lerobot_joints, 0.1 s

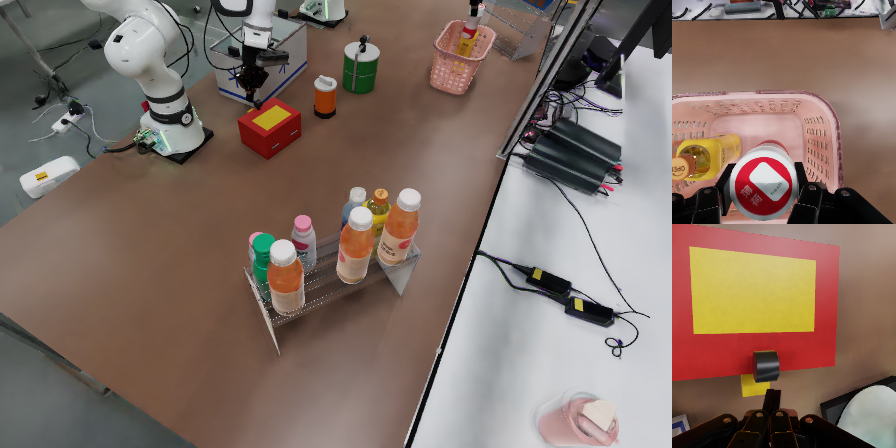R joints 15 -32 45 -167 17 125 52, 161 -342 133, -6 -30 -95, -18 -93 31, 0. L joints -18 21 -3 -93 7 126 -22, 688 311 298, 22 1 -97, 1 -100 0, 51. Camera 867 -1152 877, -24 54 -81, 88 47 5
{"right_j1.pos": 15.5, "right_j2.pos": -31.9, "right_j3.pos": 45.3, "right_j4.pos": -167.4, "right_j5.pos": 17.3, "right_j6.pos": 124.6, "right_j7.pos": 51.7, "right_grip.pos": 0, "left_j1.pos": -17.6, "left_j2.pos": 21.0, "left_j3.pos": -3.4, "left_j4.pos": -92.5, "left_j5.pos": 6.6, "left_j6.pos": 125.6, "left_j7.pos": -22.2, "left_grip.pos": 59}

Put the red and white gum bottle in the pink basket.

{"right_j1.pos": 15.5, "right_j2.pos": -31.1, "right_j3.pos": 46.0, "right_j4.pos": -167.8, "right_j5.pos": 17.6, "right_j6.pos": 125.6, "right_j7.pos": 52.2, "right_grip.pos": 0, "left_j1.pos": -17.7, "left_j2.pos": 21.5, "left_j3.pos": -3.3, "left_j4.pos": -95.8, "left_j5.pos": 7.0, "left_j6.pos": 129.4, "left_j7.pos": -22.9, "left_grip.pos": 12}
